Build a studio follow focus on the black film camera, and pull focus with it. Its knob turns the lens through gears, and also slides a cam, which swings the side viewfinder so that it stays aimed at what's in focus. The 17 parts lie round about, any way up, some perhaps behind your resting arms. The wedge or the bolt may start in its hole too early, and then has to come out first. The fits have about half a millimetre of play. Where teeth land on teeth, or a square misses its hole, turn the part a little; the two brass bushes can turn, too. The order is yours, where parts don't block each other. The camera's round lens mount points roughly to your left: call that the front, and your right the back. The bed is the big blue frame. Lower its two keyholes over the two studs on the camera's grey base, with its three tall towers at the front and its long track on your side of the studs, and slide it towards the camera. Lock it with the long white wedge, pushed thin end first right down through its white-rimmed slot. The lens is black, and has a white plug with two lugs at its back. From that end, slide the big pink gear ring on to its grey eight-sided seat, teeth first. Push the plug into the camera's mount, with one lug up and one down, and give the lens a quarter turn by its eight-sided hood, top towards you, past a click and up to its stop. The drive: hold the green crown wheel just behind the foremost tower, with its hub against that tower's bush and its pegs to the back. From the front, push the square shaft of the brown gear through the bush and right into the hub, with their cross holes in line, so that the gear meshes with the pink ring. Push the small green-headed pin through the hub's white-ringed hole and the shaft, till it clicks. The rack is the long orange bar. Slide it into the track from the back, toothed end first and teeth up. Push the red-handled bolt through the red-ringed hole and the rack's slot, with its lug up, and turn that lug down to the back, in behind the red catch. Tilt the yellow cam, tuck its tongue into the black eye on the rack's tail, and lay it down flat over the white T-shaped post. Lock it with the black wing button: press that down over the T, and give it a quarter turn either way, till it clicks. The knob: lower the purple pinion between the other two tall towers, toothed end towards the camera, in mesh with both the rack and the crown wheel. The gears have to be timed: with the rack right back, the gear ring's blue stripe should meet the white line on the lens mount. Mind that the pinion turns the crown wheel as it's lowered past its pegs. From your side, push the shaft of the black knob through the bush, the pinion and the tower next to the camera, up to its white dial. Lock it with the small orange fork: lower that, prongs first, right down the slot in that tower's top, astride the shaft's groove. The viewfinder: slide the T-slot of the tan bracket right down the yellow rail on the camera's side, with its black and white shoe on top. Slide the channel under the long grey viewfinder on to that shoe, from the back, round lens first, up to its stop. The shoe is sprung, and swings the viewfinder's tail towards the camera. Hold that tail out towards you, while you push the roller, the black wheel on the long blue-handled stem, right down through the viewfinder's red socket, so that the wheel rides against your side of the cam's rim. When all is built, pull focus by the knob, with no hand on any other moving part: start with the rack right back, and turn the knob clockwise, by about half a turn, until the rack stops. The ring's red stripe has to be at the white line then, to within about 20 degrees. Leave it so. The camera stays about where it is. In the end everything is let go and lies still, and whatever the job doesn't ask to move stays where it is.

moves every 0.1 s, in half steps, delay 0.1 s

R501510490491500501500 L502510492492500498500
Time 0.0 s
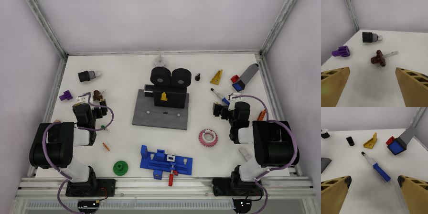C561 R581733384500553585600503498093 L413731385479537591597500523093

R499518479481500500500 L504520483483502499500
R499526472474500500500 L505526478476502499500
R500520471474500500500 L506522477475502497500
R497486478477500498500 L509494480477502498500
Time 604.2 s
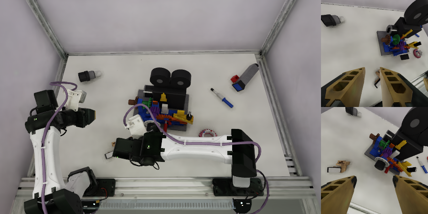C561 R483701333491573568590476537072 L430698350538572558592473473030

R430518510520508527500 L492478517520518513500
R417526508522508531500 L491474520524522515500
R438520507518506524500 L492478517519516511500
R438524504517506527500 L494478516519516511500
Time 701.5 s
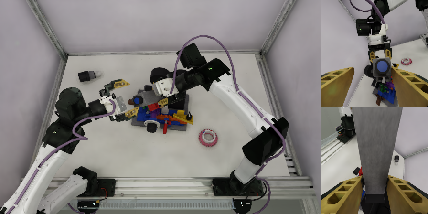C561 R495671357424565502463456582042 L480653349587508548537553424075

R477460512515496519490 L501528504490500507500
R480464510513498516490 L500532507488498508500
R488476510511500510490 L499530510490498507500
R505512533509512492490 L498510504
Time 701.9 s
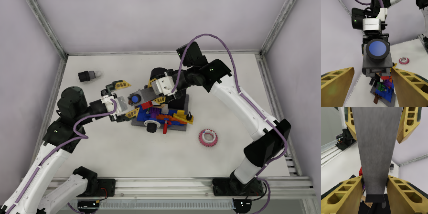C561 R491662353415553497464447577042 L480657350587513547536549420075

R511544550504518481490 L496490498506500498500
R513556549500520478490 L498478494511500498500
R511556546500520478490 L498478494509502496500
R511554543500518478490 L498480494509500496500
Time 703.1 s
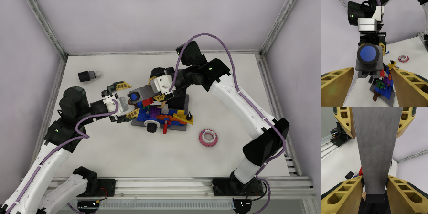C561 R491665358418558504466447578042 L480659350587515548535549421075

R499498496 L502494499
R499498496 L502492499
R499498496 L501492497
R499498496 L501496497
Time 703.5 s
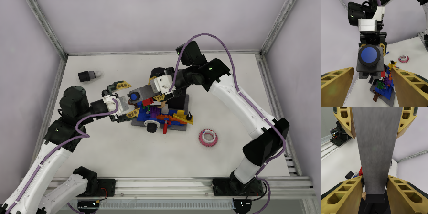C561 R491665358419558504466447578042 L480658350587514547535550421075

R499496496
R501494497
R499492498
R499492498
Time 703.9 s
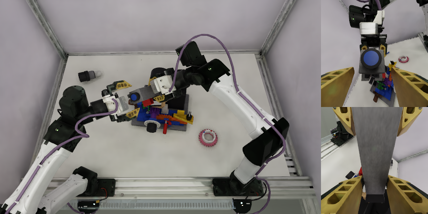C561 R491666358419558504466448578042 L480658350587514547535550421075

R499492498 L504498509501496494500
R499492498 L506492517503492491500
R499492498 L517504522502492492500
R499492498 L524524525496492493500
R502494499 L521536522491494497500
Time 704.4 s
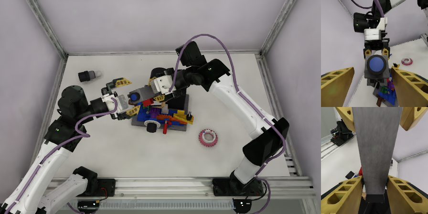C561 R491666358419558504466448578042 L481654351587508548537553424075

R502494499 L520538523488494500500
R501494497 L519534521488492500500
R499496498 L521530517490494499500
L515522512492494498500
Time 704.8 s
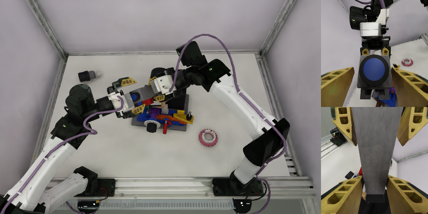C561 R492665358418558504466447578042 L485657353588509547536552422075

L511524514492494498500
L514528515491494501500
L516528514491494501500
L515530512489494502500
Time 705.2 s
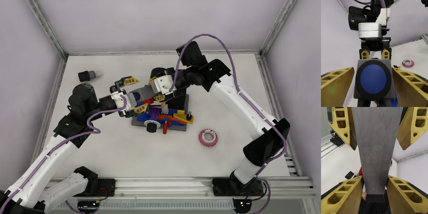C561 R492665358418558504466447578042 L487657354588509547536552422075

L514528510489496502500
L508524509491494501500
L507520507493494500500
L503516505493494500500
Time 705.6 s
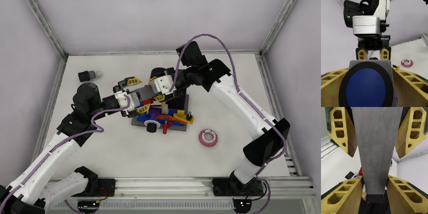C561 R491665358418557504466447578042 L489659355588511546535551421075

L503516505492494498500
L502518506492494498500
L502518506493494500500
L502518506493496500460
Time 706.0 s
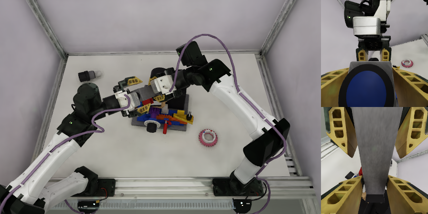C561 R491665358418557504466447578042 L489658355588510547536550421075

L501518504494496502460
L502516503496498501460
L499512506497498502460
L498512504497498502460
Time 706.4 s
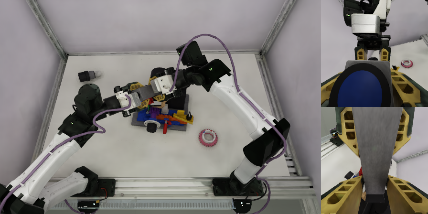C561 R492665358418557504466446577042 L489659355588510547537549421042

L498510504497498502460
L498510504
L498510504
L498510504
L498510504
L498510504
L499510503
L499510503
L499510503
L499508503
L498508501
L498506501
L498506501
L498508501
L498506501
L498506501
L500506500
L500506500
L498506501
L498506501
R500500500500500500514 L500506500
R500498500500500500514 L500506500
R500500500500500500513 L500506500
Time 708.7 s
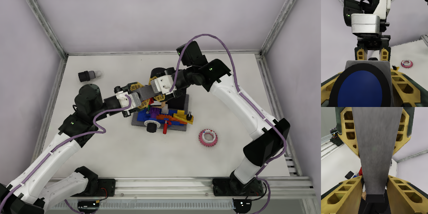C561 R492665358418557504467447578048 L489662355587512548537548420042

R501508502 L503476493507504496490
R502514503 L506440487517508486490
R502514503 L507436486519508485490
R511514498501498494500 L506436487519508485490
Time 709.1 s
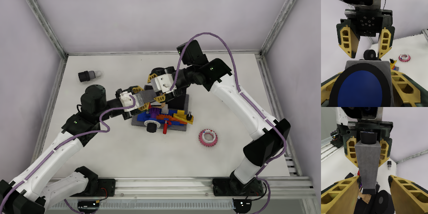C561 R491663358417556503467447578054 L488669357584521550538544418042

R517514494498496494500 L506440487517508486490
R533506488497494492500 L505448490515508490490
R546498482495494492500 L506462494512506492490
R558480486496496493500 L503480498507504496490
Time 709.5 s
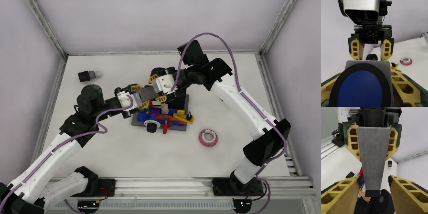C561 R493664358418557503466447578054 L489663356586514549538547420042

R564466485
R556462490500498500500 L500504500
R543468493501498502500 L498508501
R527484490 L498508501
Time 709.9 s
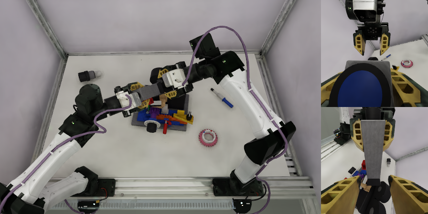C561 R501659360418557505467447578054 L489660355587511547537549421042

R515490486 L498508501
R508496483 L498508501
R507496486 L498508501
R507496486 L498508501
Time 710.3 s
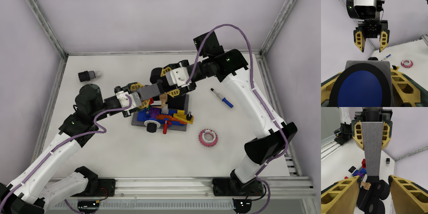C561 R503657360418557505467446578054 L489660355587511547537549421042

R507496486 L498508501
R505498490 L498508501
R505498492 L498506501
R504496495 L498508501
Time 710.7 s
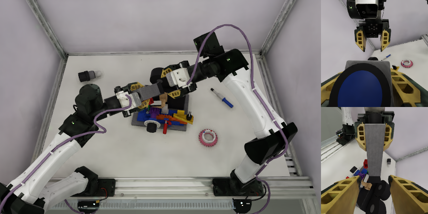C561 R503658358418557503466447578054 L489660355587511547537549421042

R503496498 L498508501
R502496499 L499508503
R502494499 L499508503
R500496500 L499508503
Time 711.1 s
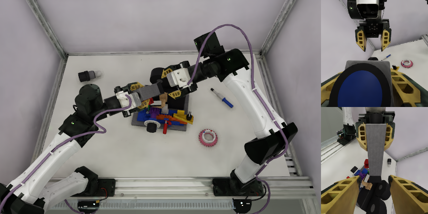C561 R504658358418558503466448578054 L489660355587510547537549421042

L499508503
L499508503
L499508503
R510498508498512504500 L503486505493500485490
R520498516494524506500 L508464509490502470490
R546514516487536506500 L509456518487502458490
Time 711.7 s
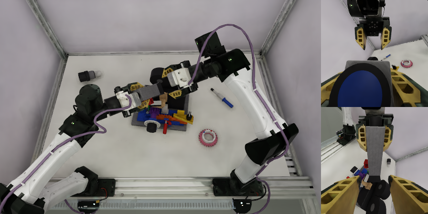C561 R505657358418557504467447578054 L489660355587510548538547420042

R562530515480544506500 L511452524486502452490
R547532517482536502500 L509464521487504461490
R547536522482538502500 L510466522487504461490
R554542524481542500500 L510462522484504458490
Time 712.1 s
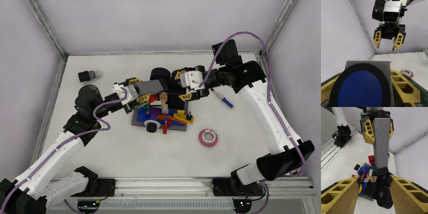C561 R515658356417555514483452586054 L490657359587498549547533418042

R546544523483536499500 L508468516489504464490
R553540523483540499500 L506470520487504461490
R559542521481544500500 L504466524484504458490
R549542521483536499500 L504470521487502465490
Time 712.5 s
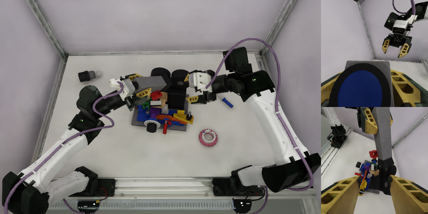C561 R523662356420555523499460592054 L491655362586488549551518416042

R556542521483540499500 L504472521486502464490
R562546522481544500500 L502468525484502458490
R580558520476552499500 L503470534481500453490
R584556519476554499500 L502472539476498449490
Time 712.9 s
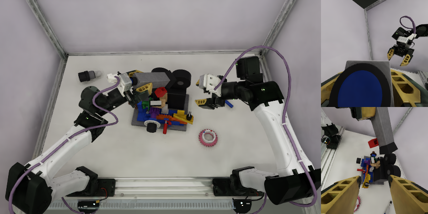C561 R533666356424556533517468593054 L493653364585478549551503414042

R584554519477554501500 L501472538476496449490
R584558519475554502500 L500470536478496448490
R586558518474554500500 L505482530482498462490
R586558518474554500500 L512494523484500472490
